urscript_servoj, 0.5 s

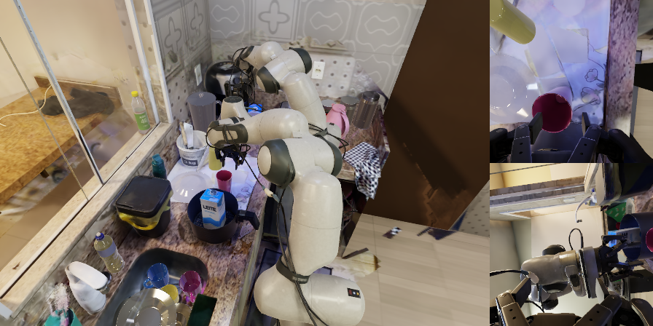R joints -14 31 -44 -102 62 38 -53, 407 -459 372, -1 100 0, -13 0 -99, 89. L joints -82 33 29 -93 -15 125 41, 382 -280 172, 7 -3 -100, -100 0 -7, 58. Camera 72 623 1031, 19 -72 -66, -97 -26 0
servoj([-0.2489, 0.5406, -0.7662, -1.7719, 1.0816, 0.6694, -0.9171]) # right
rq_move(0) # right
servoj([-1.4275, 0.5732, 0.4985, -1.6309, -0.2615, 2.1886, 0.7075]) # left
rq_move(88) # left

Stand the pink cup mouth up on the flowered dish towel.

servoj([-1.4537, 0.5676, 0.5245, -1.6337, -0.2486, 2.1560, 0.6898]) # left
rq_move(89) # left
